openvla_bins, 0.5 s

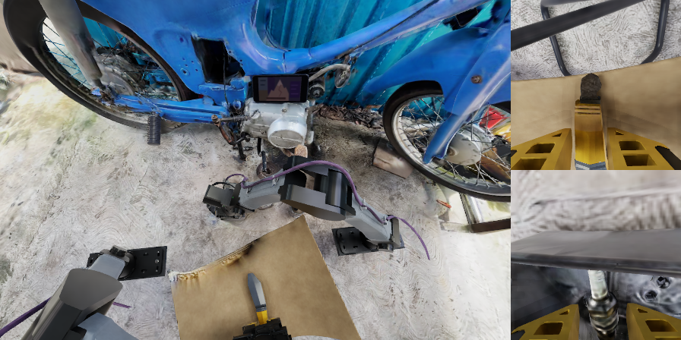R -115 159 779, -32 33 89, 95 9 31, 27. L 19 332 428, 3 23 97, -98 22 -2, 19. Camera 810, 5 -42 -91

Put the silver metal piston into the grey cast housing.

155 113 89 130 129 116 73 127 128 128 128 128 128 0
